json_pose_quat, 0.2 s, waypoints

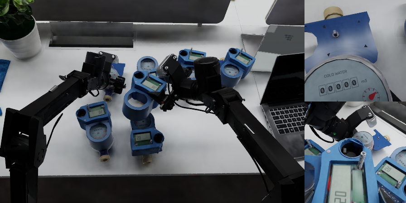R 426 -27 219, 38 78 -50, 86 -49 -12, 69. L 549 146 58, 59 -18 -79, -28 -96 1, 79. Camera -1 0 871, 50 -2 -87, 3 -100 4
{"right": {"position": [0.426, -0.027, 0.219], "rotation": [0.294, -0.763, -0.408, -0.406], "gripper": 0.069}, "left": {"position": [0.549, 0.146, 0.058], "rotation": [0.051, 0.937, -0.133, 0.320], "gripper": 0.079}}

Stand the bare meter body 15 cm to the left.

{"right": {"position": [0.426, -0.028, 0.219], "rotation": [0.294, -0.763, -0.408, -0.407], "gripper": 0.049}, "left": {"position": [0.560, 0.144, 0.086], "rotation": [0.054, 0.924, -0.130, 0.355], "gripper": 0.058}}
